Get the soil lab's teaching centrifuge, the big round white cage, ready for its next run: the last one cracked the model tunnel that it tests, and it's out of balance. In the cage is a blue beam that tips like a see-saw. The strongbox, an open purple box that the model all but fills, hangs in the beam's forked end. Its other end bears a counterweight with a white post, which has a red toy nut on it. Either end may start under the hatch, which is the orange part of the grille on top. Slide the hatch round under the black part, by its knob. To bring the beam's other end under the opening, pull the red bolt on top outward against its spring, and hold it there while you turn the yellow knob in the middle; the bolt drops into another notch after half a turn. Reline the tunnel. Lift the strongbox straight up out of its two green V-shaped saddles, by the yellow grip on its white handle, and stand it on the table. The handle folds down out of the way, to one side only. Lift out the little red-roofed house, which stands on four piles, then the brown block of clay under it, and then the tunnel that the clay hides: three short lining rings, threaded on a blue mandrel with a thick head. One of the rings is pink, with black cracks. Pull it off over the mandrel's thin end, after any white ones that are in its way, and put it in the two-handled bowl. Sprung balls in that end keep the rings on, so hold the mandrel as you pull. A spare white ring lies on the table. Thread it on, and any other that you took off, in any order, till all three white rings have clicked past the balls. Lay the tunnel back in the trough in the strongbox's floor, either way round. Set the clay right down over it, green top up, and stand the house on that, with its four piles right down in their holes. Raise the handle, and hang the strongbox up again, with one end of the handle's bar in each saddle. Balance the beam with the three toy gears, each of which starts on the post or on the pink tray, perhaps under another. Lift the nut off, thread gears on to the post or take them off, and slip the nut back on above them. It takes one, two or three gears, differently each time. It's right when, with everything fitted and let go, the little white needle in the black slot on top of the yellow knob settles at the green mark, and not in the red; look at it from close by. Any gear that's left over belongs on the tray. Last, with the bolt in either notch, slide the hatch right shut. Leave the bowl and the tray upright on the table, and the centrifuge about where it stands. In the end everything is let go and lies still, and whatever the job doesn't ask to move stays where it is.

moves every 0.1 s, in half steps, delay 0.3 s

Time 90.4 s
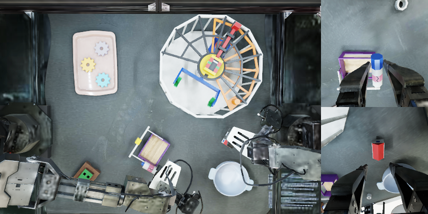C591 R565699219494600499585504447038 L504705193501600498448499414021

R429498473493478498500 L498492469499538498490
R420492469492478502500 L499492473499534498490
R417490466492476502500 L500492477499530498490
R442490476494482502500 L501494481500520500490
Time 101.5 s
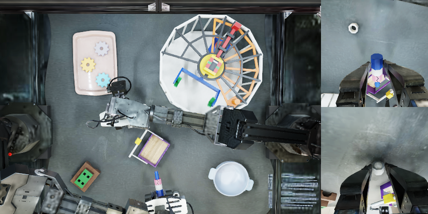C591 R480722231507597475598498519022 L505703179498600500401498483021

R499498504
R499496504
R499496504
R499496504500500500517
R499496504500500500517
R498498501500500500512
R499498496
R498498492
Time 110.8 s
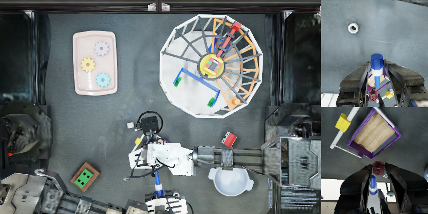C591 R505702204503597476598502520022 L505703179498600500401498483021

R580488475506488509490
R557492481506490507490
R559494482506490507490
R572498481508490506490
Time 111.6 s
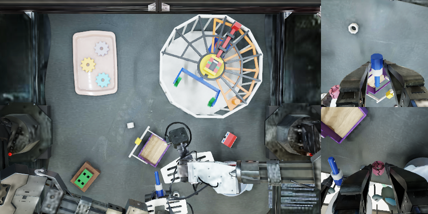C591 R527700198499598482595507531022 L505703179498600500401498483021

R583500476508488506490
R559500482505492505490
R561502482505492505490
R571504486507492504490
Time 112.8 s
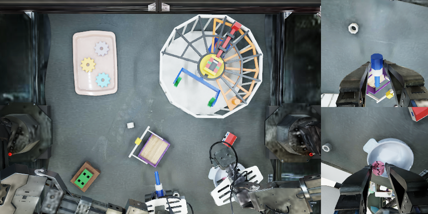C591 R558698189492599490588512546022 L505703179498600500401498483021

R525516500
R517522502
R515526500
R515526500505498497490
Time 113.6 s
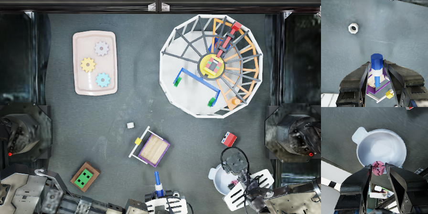C591 R566700187489599492586514550022 L505703179498600500401498483021

R510518506505498495490
R510518506505498495490
R508516506
R509514504
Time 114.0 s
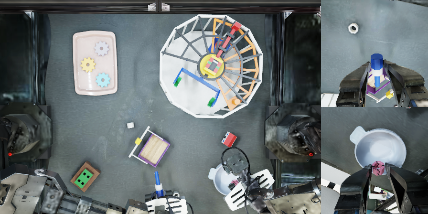C591 R566701186489599492586513550022 L505703179498600500401498483021

R507512504
R504506501
R502504501
hold
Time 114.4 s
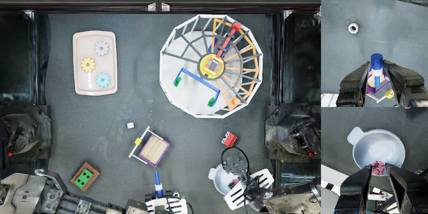C591 R567703187490599493586512550022 L505703179498600500401498483021

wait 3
R498526499503500495490
R497548497504500493490
R497552495504500493490
R497546497504500493490
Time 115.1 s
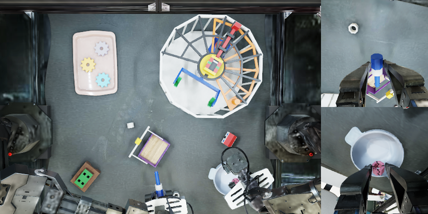C591 R567704187492599494586510551022 L505703179498600500401498483021

R499538498505500495490
R500532500
R500526500501500498490
R500522500501500496490
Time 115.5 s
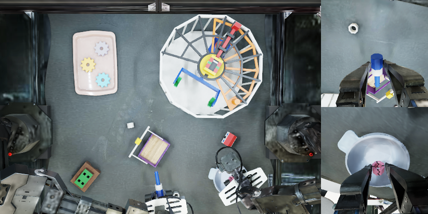C591 R567712186496600498586504551022 L505703179498600500401498483021

R500518500
R498516501501500498490
R498516501
R498516501501500498490
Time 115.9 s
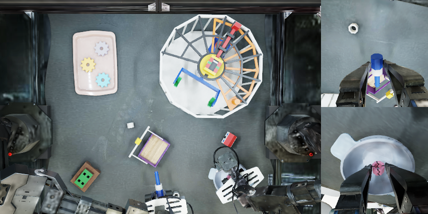C591 R567717186498600499586502551022 L505703179498600500401498483021

R499510502
R499504502
hold
hold
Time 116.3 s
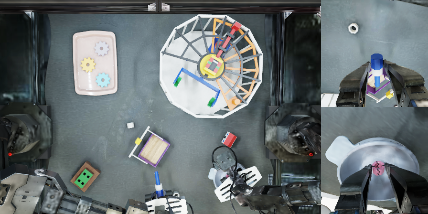C591 R567720186500600500586500551022 L505703179498600500401498483021

hold
R498500501500500500517
R498500501500500500517
R498498501500500500512
hold
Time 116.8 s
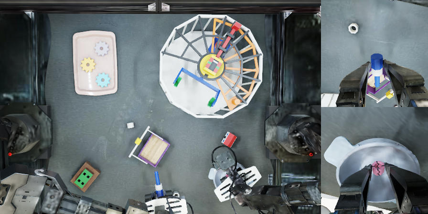C591 R567721186500600500586500551024 L505703179498600500401498483021

hold
hold
hold
hold
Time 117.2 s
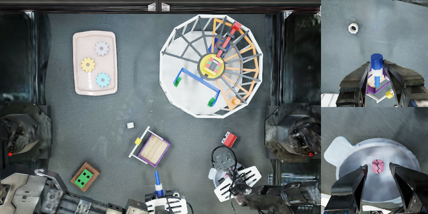C591 R567721186500600500586500551037 L505703179498600500401498483021

hold
R499478498497500505500
R499456498494500508500
R492426494491500515500
R487408491490500519500
R472422489506498521500
R463440485521496524500
R457458478531494523500
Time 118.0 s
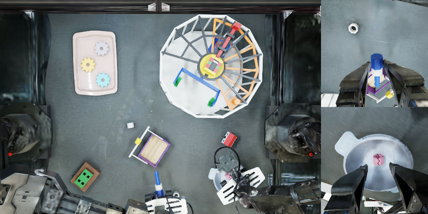C591 R566713186495600497586506551037 L505703179498600500401498483021

R452464475535492524500
R451478478537492523500
R446486477537492523500
R446500475535492524500
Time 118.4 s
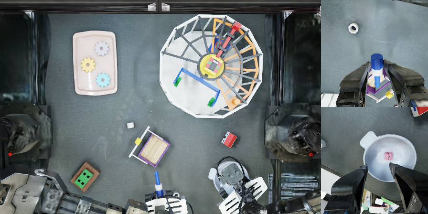C591 R560702184482598509585511552037 L505703179498600500401498483021

R442510476536492526500
R442518474536492526500
R441520472537490523500
R441520472537490523500
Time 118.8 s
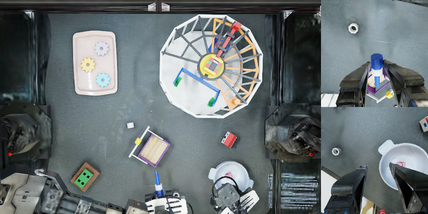C591 R550701181468590529581510557037 L505703179498600500401498483021

R442520474536492526500
R442516474536492526500
R443514471536492526500
R443510471536494526500
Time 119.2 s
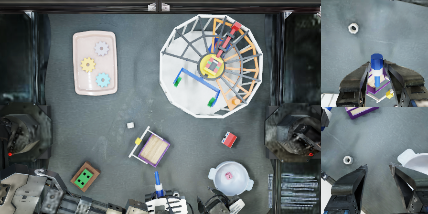C591 R540706177455576546578508562037 L505703179498600500401498483021

R447504472534494526500
R465496478523494519500
R470494481519494516500
R470492481517496516500
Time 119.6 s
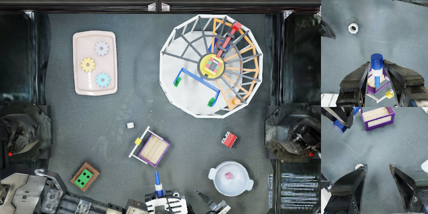C591 R529710174444558560575504566037 L505703179498600500401498483021

R472494480517496516500
R477492483514496515500
R488490485509496510500
R495496487504496507500
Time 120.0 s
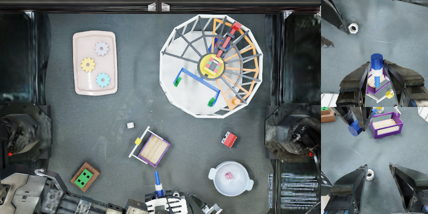C591 R523711172439544565573501568037 L505703179498600500401498483021

R497500488503498505500
R498504492503498505500
R498506492503498505500
R498504492502498506500
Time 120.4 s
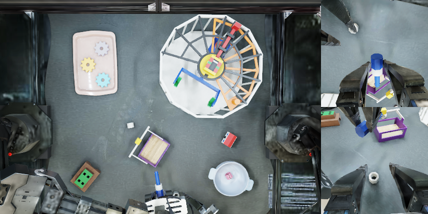C591 R521712171436538567572499569037 L505703179498600500401498483021

R500498492
R500492494
R502490491
R502490491
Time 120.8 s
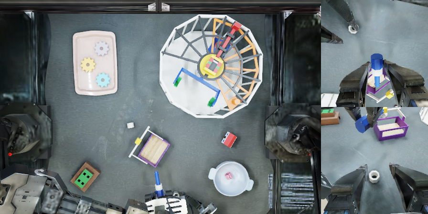C591 R520714171436536568572498569037 L505703179498600500401498483021

R502490491
R502490491
R500490492
R501492496
R501492496
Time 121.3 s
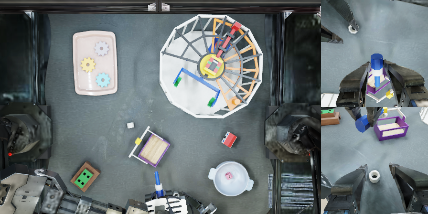C591 R520714171436536568572499569037 L505703179499600500401498483021

R500494500
R500494500
R500494500
R499494498
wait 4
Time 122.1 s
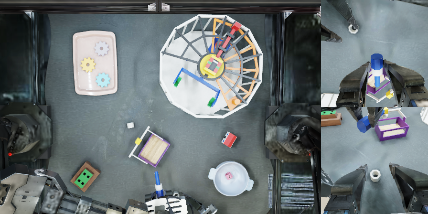C591 R521714170435535567572499570037 L505703179499600500401498483021

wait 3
R498514499500498500500
R497526497
R497534497500496500500
R499538496
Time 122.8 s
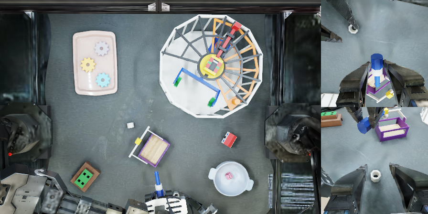C591 R520713170435535567572500570038 L505703179499600500401498483021

R498538499501496498500
R500532500
R500530500
R501534502
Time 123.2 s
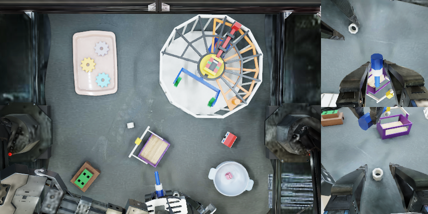C591 R520715169433535566571503571038 L505703179499600500401498483021

R501536504503496497500
R501534502
R503528503
R504526507505500497500
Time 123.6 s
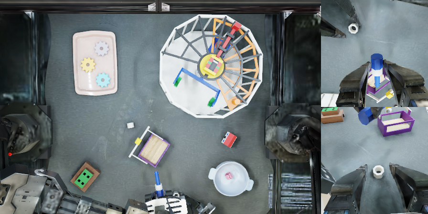C591 R520718169433536565570503571038 L505703179499600500401498483021

R504522507
R503522505
R503518505
R503520505
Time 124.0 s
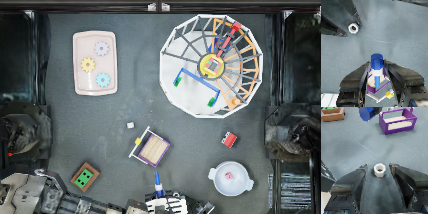C591 R519719168432536564569504572038 L505703179499600500401498483021

R503512503
R502508501
hold
hold
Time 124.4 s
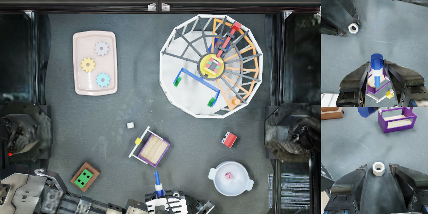C591 R520721169432536564569502572038 L505703179499600500401498483021

hold
hold
R500500500500500500474
R500500500500500500474
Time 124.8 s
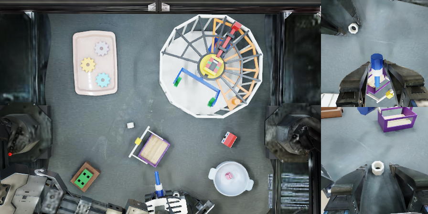C591 R520722169432535565569501572038 L505703179499600500401498483021

R498500501500500500485
R501500502500500500491
R498500501500500500491
R498500501500500500491
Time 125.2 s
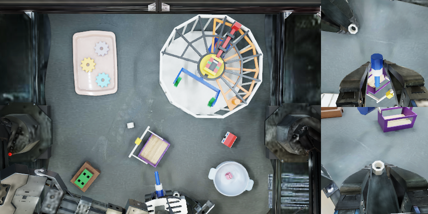C591 R520722169432535565569501572021 L505703179499600500401498483021

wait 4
R502474501
R503448505498502501490
R523416523486506493490
R541394537475510490490
R554388550465512486490
R561394559462514483490
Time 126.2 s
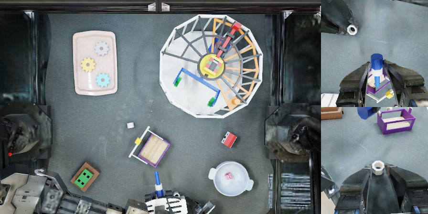C591 R521718170433536565570500572021 L505703179499600500401498483021

R564398564462514481490
R565400566462514481490
R563402566462514481490
R560404565461516479490
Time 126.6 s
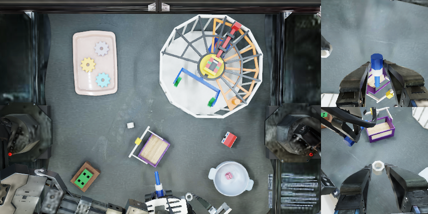C591 R529702175440551561573506568021 L505703179499600500401498483021

R539404564460516481490
R519404563458516482490
R488412565458516482490
R468416566458516482490
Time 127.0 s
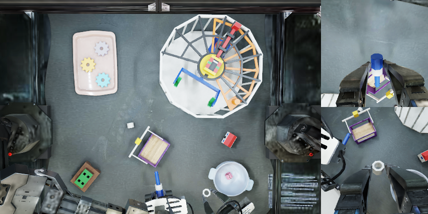C591 R540684185452571551579511560021 L505703179499600500401498483021

R450438561463514485490
R441456552467512486490
R441468542474510486490
R433486538471512485490
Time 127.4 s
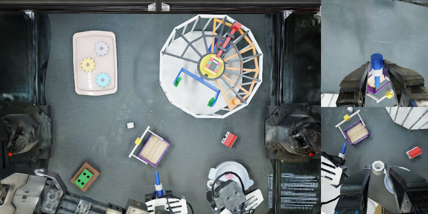C591 R539668198467588534586513549021 L505703179499600500401498483021

R427498538467512484490
R442502530474510488490
R445520518474510488490
R441538505472508487490
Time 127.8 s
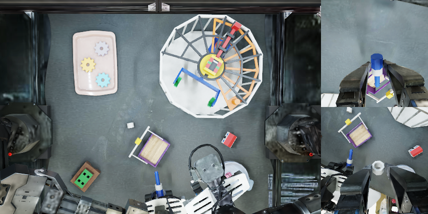C591 R529662205478596519590512542021 L505703179499600500401498483021

R450540507476508488490
R454546506477510490490
R456556497475508490490
R451566494473508491490
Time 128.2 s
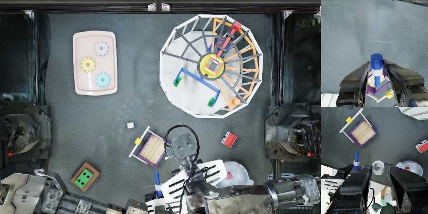C591 R520666208488599505593510535021 L505703179499600500401498483021

R465544499482506496490
R465546499482508496490
R459554492480508493490
R453566494475508492490
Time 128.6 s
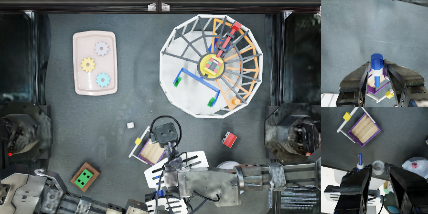C591 R514676208496600492595506529021 L505703179499600500401498483021

R463544499482506496490
R465542499482508496490
R464540497482508496490
R464542497482506496490
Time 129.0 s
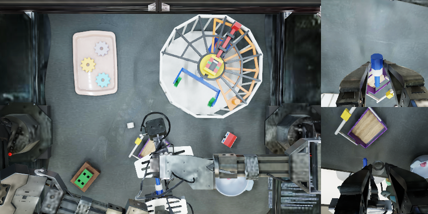C591 R508686207501598482597503525021 L505703179499600500401498483021

R469534500485506498490
R473528501487506497490
R477518500490504501490
R483514498492504502490
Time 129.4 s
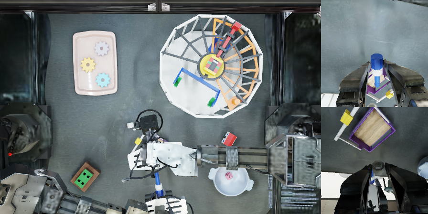C591 R504695206506596473598500522021 L505703179499600500401498483021

R487508497494504502490
R488510495
R490508494
R490508494497502503490
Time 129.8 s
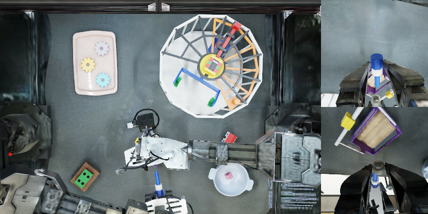C591 R502699205507595469598499520021 L505703179499600500401498483021

R492508494494502502490
R495506495
R495502495
R496500499
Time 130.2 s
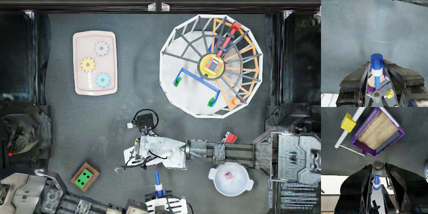C591 R501701204507594468598499519021 L505703179499600500401498483021

R496498499
R496498499
R496498499
hold
hold
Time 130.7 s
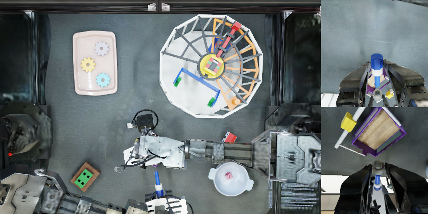C591 R501702204507594467598499519021 L505703179499600500401498483021

hold
hold
hold
R504502499496500499490
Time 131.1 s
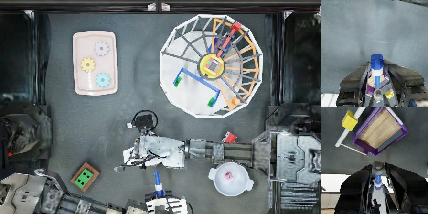C591 R500701203506594466598500519021 L505703179499600500401498483021

R505506497491502498490
R504506501493502498490
R502504501
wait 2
R502502501
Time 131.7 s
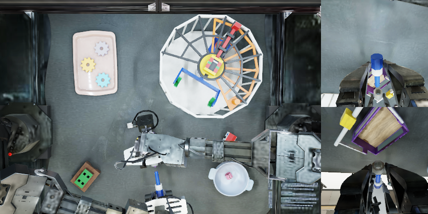C591 R501702203507593463598500518021 L505703179499600500401498483021

R502502501
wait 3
R501500498
R503500489499500498490
R505500488
R502498485
R503500481
R506498474501500498490
R505498472
R504496476
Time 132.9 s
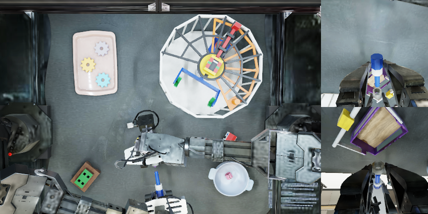C591 R501702203507592462598499518021 L505703179499600500401498483021

R503496479
R503496479499498498490
R502496475
R503496472
